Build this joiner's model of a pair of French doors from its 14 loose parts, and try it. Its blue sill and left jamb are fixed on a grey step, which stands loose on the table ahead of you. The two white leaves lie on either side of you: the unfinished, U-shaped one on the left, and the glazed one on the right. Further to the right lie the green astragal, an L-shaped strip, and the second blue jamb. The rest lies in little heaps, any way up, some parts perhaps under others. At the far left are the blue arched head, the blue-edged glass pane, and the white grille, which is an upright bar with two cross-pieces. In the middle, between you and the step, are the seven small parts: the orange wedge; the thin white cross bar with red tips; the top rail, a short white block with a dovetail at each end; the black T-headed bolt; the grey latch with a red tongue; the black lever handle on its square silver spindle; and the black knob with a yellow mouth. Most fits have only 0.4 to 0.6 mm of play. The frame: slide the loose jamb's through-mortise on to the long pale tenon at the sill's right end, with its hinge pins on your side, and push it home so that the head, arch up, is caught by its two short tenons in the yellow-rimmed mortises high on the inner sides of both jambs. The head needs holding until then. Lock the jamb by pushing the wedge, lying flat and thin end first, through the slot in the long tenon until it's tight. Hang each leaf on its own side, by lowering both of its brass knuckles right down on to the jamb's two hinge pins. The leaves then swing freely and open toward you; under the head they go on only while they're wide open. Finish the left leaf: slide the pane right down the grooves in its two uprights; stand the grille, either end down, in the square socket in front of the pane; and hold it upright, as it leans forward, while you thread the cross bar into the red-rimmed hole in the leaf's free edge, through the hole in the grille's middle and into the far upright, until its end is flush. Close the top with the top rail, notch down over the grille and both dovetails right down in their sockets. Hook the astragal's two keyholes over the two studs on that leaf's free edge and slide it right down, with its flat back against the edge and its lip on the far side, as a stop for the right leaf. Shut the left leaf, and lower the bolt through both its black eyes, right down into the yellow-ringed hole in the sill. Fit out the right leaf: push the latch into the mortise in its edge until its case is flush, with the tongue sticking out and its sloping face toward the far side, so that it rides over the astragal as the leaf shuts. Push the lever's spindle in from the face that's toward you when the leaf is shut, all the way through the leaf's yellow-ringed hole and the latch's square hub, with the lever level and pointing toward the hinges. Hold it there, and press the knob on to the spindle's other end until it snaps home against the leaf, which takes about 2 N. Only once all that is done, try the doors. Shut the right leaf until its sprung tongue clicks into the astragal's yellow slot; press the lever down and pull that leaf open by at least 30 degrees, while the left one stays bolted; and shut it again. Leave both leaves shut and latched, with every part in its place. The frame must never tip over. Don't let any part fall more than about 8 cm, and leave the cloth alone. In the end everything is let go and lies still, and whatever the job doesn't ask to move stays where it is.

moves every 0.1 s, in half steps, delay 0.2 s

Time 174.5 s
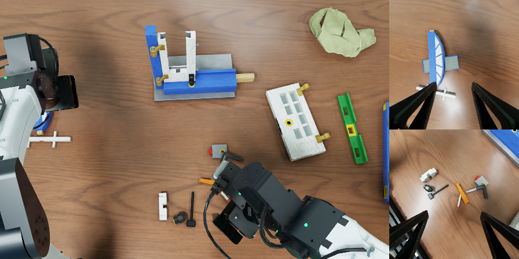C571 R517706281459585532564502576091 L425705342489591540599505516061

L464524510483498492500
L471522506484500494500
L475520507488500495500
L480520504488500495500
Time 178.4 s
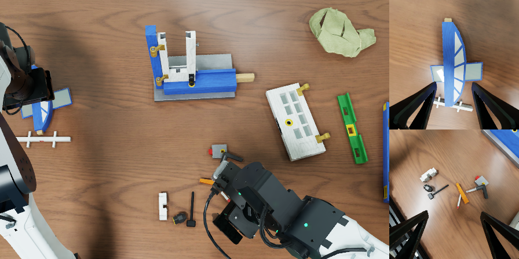C571 R517706281459585532564502576091 L411717346496598521598500520061

L500504497
hold
hold
L500506500
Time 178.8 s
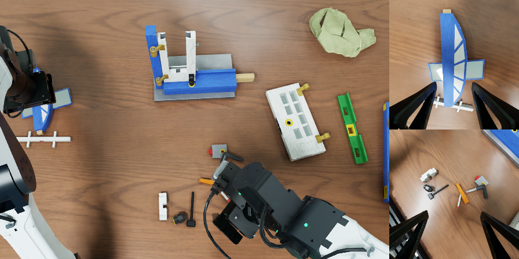C571 R517706281459585532564502576091 L412719345496598520598499520061

L500510500
L500516500
L500520500
L501518499
L501516499
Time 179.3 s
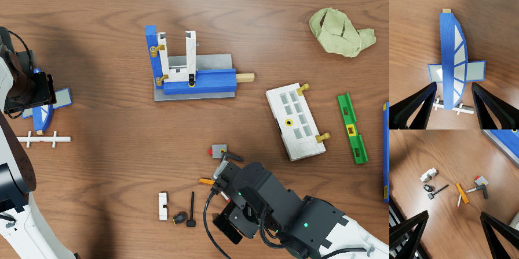C571 R517706281459585532564502576091 L411720345496598521598500520061

L500516500
L500514500
L501514499
L501512499
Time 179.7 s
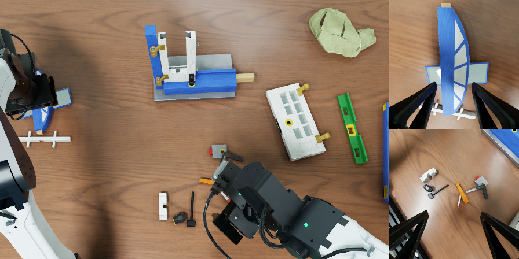C571 R517706281459585532564502576091 L411723345496598520598499520061

L500508500
L500504500
hold
hold
